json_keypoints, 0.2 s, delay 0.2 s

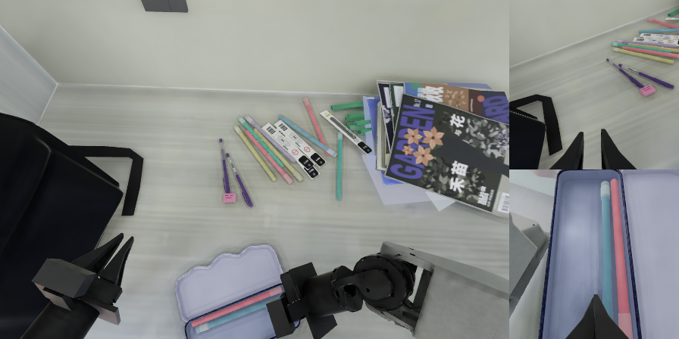R 266 2 29, -27 66 -70, 93 38 -1, 0. L 349 241 159, 90 -20 -39, -29 -93 -21, 14. Camera 304 37 550, 41 3 -91, 6 -100 -1
{"right": {"points": [299.4, -76.9, 113.1, 257.1, -1.3, 29.3, 275.7, 6.2, 29.2]}, "left": {"points": [241.2, 264.4, 205.7, 344.1, 225.1, 155.1, 354.1, 256.8, 162.2]}}

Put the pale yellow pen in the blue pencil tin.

{"right": {"points": [319.2, -79.6, 161.5, 289.0, 3.5, 77.4, 332.8, 8.1, 77.7]}, "left": {"points": [241.3, 264.4, 205.9, 344.2, 225.4, 155.2, 354.0, 256.7, 162.2]}}
